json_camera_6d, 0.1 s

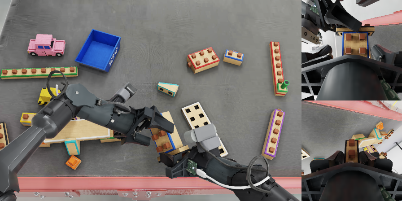R 56 137 718, -64 -10 76, -77 15 -62, 31. L 14 84 705, 85 38 37, -51 39 77, 85. Camera 840, 3 -46 -88
{"right": {"position": [0.056, 0.137, 0.718], "rotation": [0.054, 0.983, 0.176, -0.769, 0.153, -0.620], "gripper": 0.031}, "left": {"position": [0.014, 0.084, 0.705], "rotation": [-0.146, 0.838, -0.526, -0.508, 0.393, 0.766], "gripper": 0.085}}

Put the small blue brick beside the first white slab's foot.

{"right": {"position": [0.057, 0.130, 0.724], "rotation": [0.033, 0.981, 0.193, -0.780, 0.146, -0.609], "gripper": 0.000}, "left": {"position": [0.020, 0.067, 0.726], "rotation": [-0.051, 0.869, -0.493, -0.526, 0.396, 0.753], "gripper": 0.085}}
